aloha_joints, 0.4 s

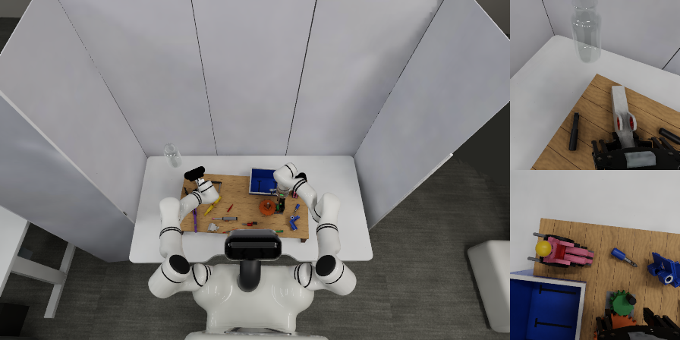R joints 67 102 -119 -44 -119 -84 301, 400 -139 150, -1 -1 -100, -100 -8 1, 53. L joints -61 -99 146 46 138 54 -263, 509 256 107, 45 24 -86, 48 -88 1, 22. Camera -162 13 1510, 48 -2 -87, -1 -100 2
[-1.065, -1.727, 2.545, 0.798, 2.403, 0.941, -4.583, 0.36, 1.170, 1.779, -2.082, -0.763, -2.077, -1.469, 5.260, 0.88]

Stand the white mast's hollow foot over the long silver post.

[-1.069, -1.685, 2.539, 0.871, 2.392, 0.985, -4.594, 0.00, 1.125, 1.741, -2.074, -0.846, -2.056, -1.493, 5.228, 0.87]
